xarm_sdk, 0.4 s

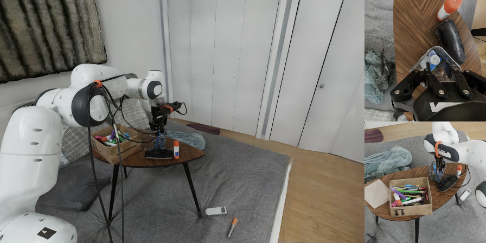R 697 47 109, -2 -1 -100, -99 13 2, 40. Camera -95 -448 597, 83 37 -41, 40 -92 -1
arm.set_servo_cartesian([697.1, 47.2, 108.5, 178.7, -0.5, -97.5])
arm.set_gripper_position(384)

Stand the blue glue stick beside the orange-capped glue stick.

arm.set_servo_cartesian([698.9, 44.5, 91.0, 179.9, -0.3, -96.9])
arm.set_gripper_position(382)
